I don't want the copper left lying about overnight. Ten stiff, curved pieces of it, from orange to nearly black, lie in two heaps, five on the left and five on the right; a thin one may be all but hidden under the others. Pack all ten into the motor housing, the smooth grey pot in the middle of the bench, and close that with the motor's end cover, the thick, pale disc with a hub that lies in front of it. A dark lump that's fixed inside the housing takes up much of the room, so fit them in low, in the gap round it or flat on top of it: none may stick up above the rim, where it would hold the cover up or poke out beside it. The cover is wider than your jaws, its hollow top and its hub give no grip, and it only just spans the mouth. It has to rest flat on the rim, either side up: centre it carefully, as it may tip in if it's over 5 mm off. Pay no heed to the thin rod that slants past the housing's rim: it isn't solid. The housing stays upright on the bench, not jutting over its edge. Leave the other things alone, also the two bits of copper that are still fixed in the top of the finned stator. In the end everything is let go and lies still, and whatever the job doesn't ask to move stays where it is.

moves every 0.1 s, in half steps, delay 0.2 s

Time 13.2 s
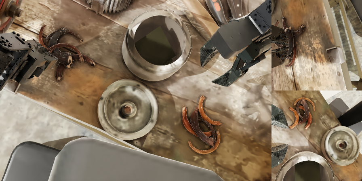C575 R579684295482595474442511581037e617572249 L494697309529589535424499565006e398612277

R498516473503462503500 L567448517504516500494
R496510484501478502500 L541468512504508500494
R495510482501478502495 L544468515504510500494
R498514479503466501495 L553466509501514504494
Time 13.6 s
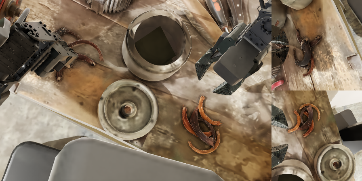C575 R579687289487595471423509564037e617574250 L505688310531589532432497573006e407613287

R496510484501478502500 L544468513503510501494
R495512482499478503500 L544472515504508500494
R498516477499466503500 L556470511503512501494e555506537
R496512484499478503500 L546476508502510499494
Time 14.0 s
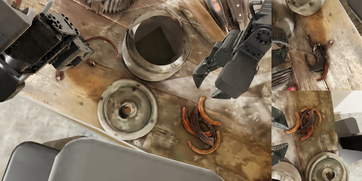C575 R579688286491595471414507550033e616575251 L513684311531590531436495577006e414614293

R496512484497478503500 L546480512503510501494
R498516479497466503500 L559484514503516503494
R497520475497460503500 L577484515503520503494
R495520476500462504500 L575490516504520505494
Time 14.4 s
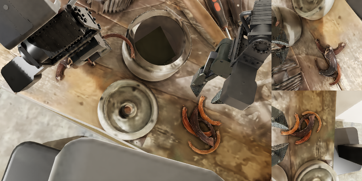C575 R579691282496595468405506530033e615577253 L524680313533590529444494583006e424614299

R494512485499478503500 L545492511503512503494
R493510483497480503500 L540496510503510501494
R498514484499474503500 L547500510501514502494
R496514484499476503500 L547498510503512501494
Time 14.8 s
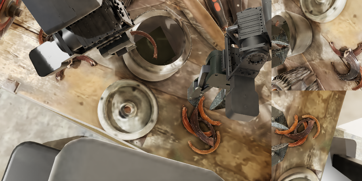C575 R579694278501594467400504508033e614580255 L536680315534590526455491589006e438613304

R493512483499476503500 L537496512503508501494
R494512485499476503500 L531498507501508502494
R494512485497480503500 L529498508503508501494
R496510489499484503500 L524498506503506501494
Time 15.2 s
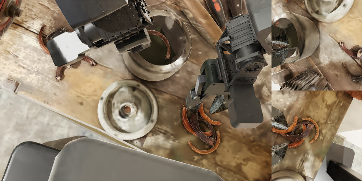C575 R579696276505594467400502493033e613582256 L543680316534591524461490592006e445612306

R496510491499486503500 L519498504
R495508491499486503500 L515498505501504502494
R497508493498488501500 L512498504
R497506493498488501500 L512498504502504499494
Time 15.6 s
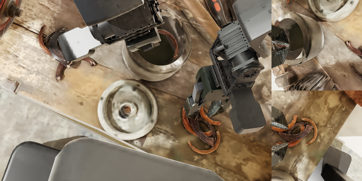C575 R579698274507594467402501482033e612583257 L547680317534591524464489593006e449611307

R497508493500488500500 L510498503
R495508493501488502500 L511498502500502500494
R495506491499492503500 L510498503
R496502495 L505496502
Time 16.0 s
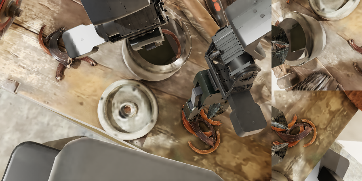C575 R579699273509594468403501474033e612584258 L548680317535591523466489593006e451611307

L503496501
L503496501
L503496501
hold
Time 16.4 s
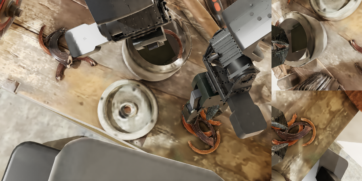C575 R579699272509594467404500473033e612585258 L549680317535591524466489593006e452611307

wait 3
R499516492500498500495 L493504503
R498532484500498500495 L484510504
R497534480 L480514503501502502494
R500530483 L482514503
R502520489 L482512503
R501514491 L480514503
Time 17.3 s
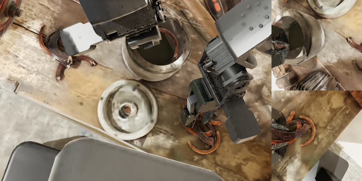C575 R578705270510594467404500472028e612588258 L546682319534591524467488594006e449612307

R501506497500500500472 L480514503
R501502497500500500472 L480516503
R506504500501500497480 L487526501
R509504501501500497483 L496538500
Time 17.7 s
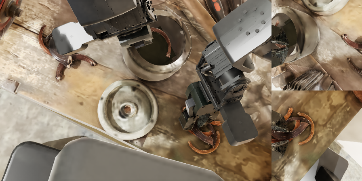C575 R577706269508594467404499472017e613589258 L542685320534591524467487594006e447613306

R507484502500504500483 L499536496
R506464504500506500483 L496530495
R500454511501512502490 L491524499
R498454516501514504490 L489522500
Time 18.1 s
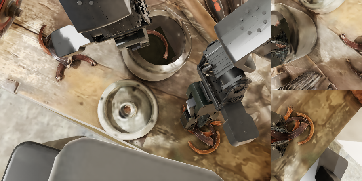C575 R577702269507594466403498475017e613587257 L544689319536590524467488594006e446616305

R498460518500518506490 L489518498501500504514
R495464521501522508490 L489516498501500504511
R494468524501526508490 L489514498500500504509
R492468524501528508490 L489514498
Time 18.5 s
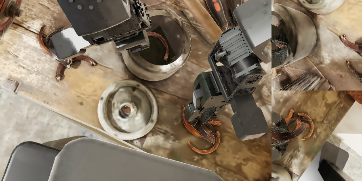C575 R576695271499594465401493486017e615583255 L544689319536590524468488594013e446616305

R493470526502528510490 L491484499500496504500
R493470526502528510490 L494456500499492503500
R493472526502528510490 L493448503500484500500
R493472526501528508490 L489454500500478500500
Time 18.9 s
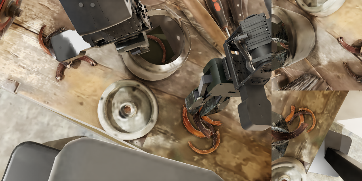C575 R573689276485593467401486505017e618580251 L542686318533591523465489593016e446615306

R491474527499528509490 L471478496500470500506
R494474528499528509490 L459496494497464499506
R494478528501528508490 L452508486496464500508
R492480529501528508490 L452508486496464500506
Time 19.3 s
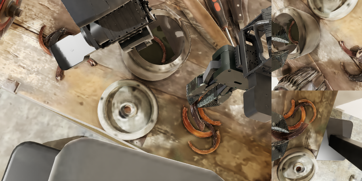C575 R570683281472591470405479524017e620579248 L538679318529591530446489583020e442613305

R487482533504526509490 L453510484494462500507
R483484539505524509490 L452510486494462500505
R477486545505526509490 L454510488496462500507
R476490548505526509490 L456510487496462500506
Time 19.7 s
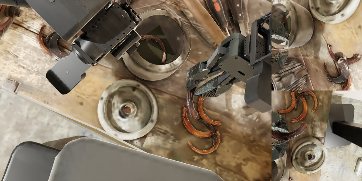C575 R567680288461590478413472541017e622578246 L529680316520592534425492565027e435617302

R475494551505526509490 L456516485495464498506
R472496554505526509490 L453518488497464497500
R471500552505526509490 L449526490497462497500e463506482
R469500553505526509490 L449530490497462497500e466502483
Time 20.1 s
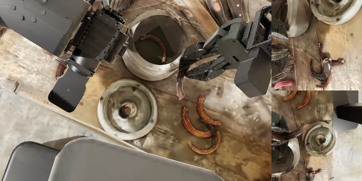C575 R562679299453588491424465555017e623578245 L519683315511592537410494542034e428620299

R468502551505526509490 L447536491497462499500
R468502551505526509490 L447538491497462499500
R468502551505526509490 L447542486495462498500
R469502548505524507490 L450540487495464498500
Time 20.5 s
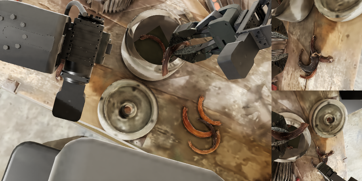C575 R556679311447585505439458567017e622579246 L510688314503592538401497515034e422623295

R480502527502514506490 L466528490496478500500e486498491
R482502520501510504490 L470524490496482500500e490494495
R484502525501512504490 L471520496499480498500
R483500524501512504490 L470522494500480500500
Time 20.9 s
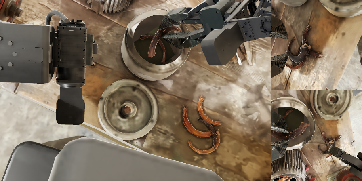C575 R551679319445582515451453574017e621580247 L502694313497593536400499493034e419626292

R489500515501508504490 L477520492498486501500
R489500511501506504490 L483516494497488499500
R491502510501506502490 L483514496497488499500e496492501
R492502507 L485512495498490501500e498488505
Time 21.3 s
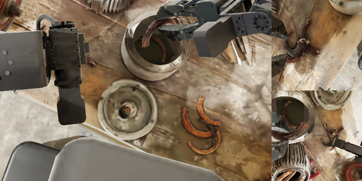C575 R549679323444580520457451576017e621581248 L497697313493594534402500482034e417626291

R494500507501504502490 L489508498500494500500
R497500508 L489506498500494500500
R496500506501504502490 L489508498500494500500
R497500508 L488510496500494500500
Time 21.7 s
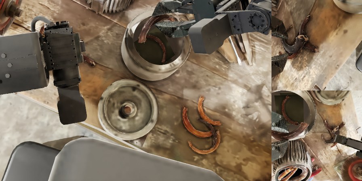C575 R548679324444580521459451577017e620581249 L496698313492594534403500478034e417625291

R495500504500504500490 L490508495500494500500
L494506496e502490506
L497504497e503488507
hold
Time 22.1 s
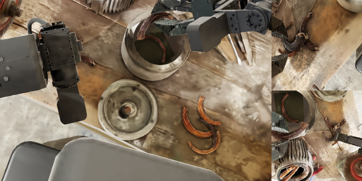C575 R548679325444580523461450577017e620581249 L494700312491594533404500474034e416625291

hold
hold
hold
hold
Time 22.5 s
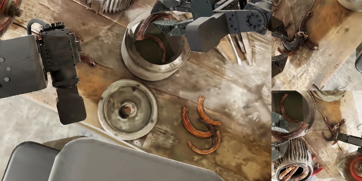C575 R547679325444580523461450577017e621582249 L494700312491594533403500474034e417624291

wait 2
R501516502508500505490 L497514508
R503532501518500512490 L495528515497498499500
R505544492508500510490 L491534514
R506542489 L492530512
R501524497 L495522504
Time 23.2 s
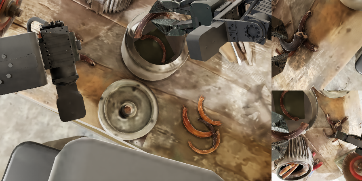C575 R547683326440575529464442573017e622584248 L494704314492594533404501473034e416624291

R499516496 L496514501
R501510497500500500514 L500506500500502500465e505492507
R503508497500500500511 L500504500500500500465e505490509
R504506494499500498509 L500500500501500502474
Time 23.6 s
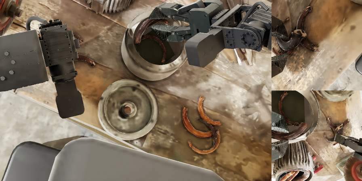C575 R547686326440574529464442573018e622587249 L493706315491594532404500473026e417625291

R504506494 L499502498501500502481
R505480492499494498500 L504478499499506503481
R509452490499490496500 L508452499500510504481
R525456475498482490500 L522436507504516505490
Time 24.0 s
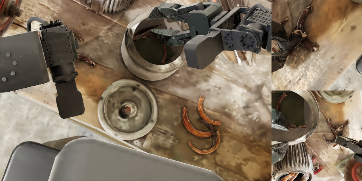C575 R548686324440575527462444573027e622586248 L493706314490594532403499475020e418623292

R535472458499474486500 L531440507505522507490
R546492448499470481500 L540448508505528509490
R551496448499470481500 L544452509506530510490e544460537
R535498467500482489500 L531468507505518507490e535462529
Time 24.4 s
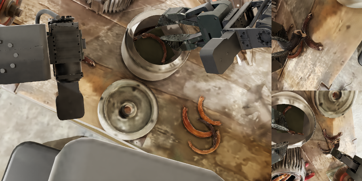C575 R554681314445582513441450564027e623581245 L499694314490593535401492492020e421617296

R533498470500484489500 L530468510507518508490
R541502450499474486500 L536466505504526511490
R531500464498482490500 L530472506505520507490
R533500468500484489500 L532470511507518506490e536460520
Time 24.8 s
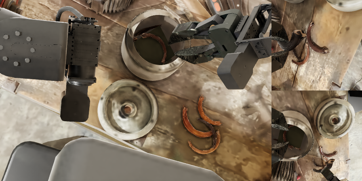C575 R560681306450586505429456555027e624578244 L505689314490592538401486507020e427612301

R541500452499474486500 L539468506504526511490e549448526
R530498462498482490500 L531472509505520509490
R533504468499482487500 L532474511507520508490
R541512452498472484500 L540474508506528510490
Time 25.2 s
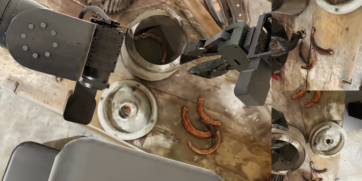C575 R567681298458591497418463543027e624576242 L512683315491590542404480522020e437604305

R538516453502468484500 L550472513509532512490e558442516
R531518464505470485500 L553474516510532509490e561438513
R520520469508470486500 L550480519513532510490
R520524473509468486500 L550486519513532510490
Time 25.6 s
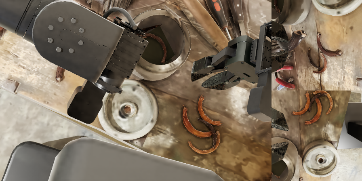C575 R574684290469595491408472526027e625575241 L520680316494588547412473540020e444598307

R516528475509468486500 L552492518514532508490
R517530476509468486500 L553496520514530508490e554466501
R514534475509468486500 L550498519512530508490e555464498
R514534475508470488500 L550494524514532509490
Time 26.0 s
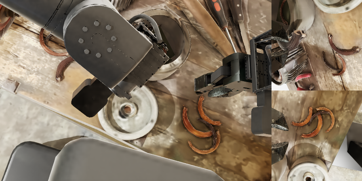C575 R578690285482598492402482501027e625575241 L531679319501584554425465556020e455592308

R506520483504482494500 L530496516510518505490
R506518487504486494500 L527498513508514503490
R510520487505482492500 L528500513507518506490
R510522481503482492500 L530498512508518505490
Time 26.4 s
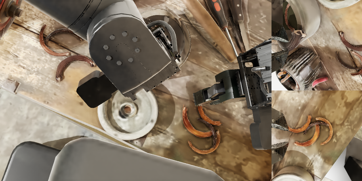C575 R581695282490599496402490484027e625576241 L538679322507580559437458565020e462588308

R506516489502488495500 L521496511505512502490
R506514489502490495500 L518498508503510503490
R507512491502490495500 L516496509505508502490e507512502
R505512490503492497500 L516498507505508502490e505518502
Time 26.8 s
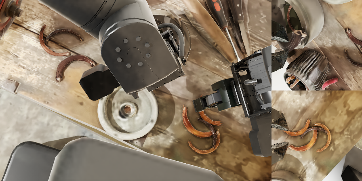C575 R582698280496600498404495473027e625577241 L543679324511578561446453570020e466587307

R506510493503494497500 L514500503503506501490
R507510491500494496500 L515498505503506501490
R506510493500494496500 L514496503502506499490
R505510492501492497500 L515496505504506500490
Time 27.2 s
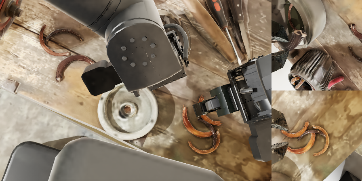C575 R583699279498600499405498469027e625577241 L545679324512578562450451571020e467588307

R504508494 L510496505504504500490
R500506496 L505496502e498512501
R501504497 L501498504e494512502
L503498503
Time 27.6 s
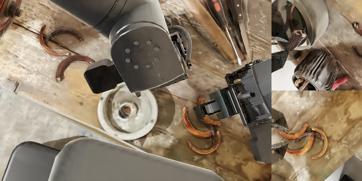C575 R584701278499600500406499465027e625578241 L546679325513577563452450572020e468589307

L503496503
L503496501
L503496501
hold
hold
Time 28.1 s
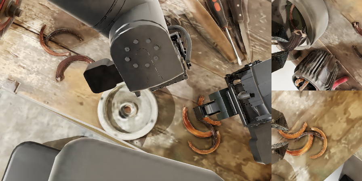C575 R584701278499600500406499465027e626578241 L547679325514577563452450572020e468590307

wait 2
R499504498 L500504500
R499508498 L499508503
R499510498 L499512503499502498490
R497508499501500497500 L496512501
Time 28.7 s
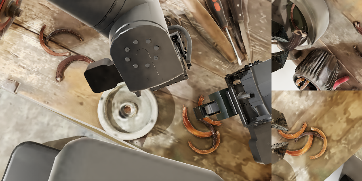C575 R584702278499600500406499465027e626578241 L547679325515576563452450572020e468590307

R497510499 L493514498
R497510497 L497514497e496522501
R499512498 L497514499e496524501
R500508500 L499510498
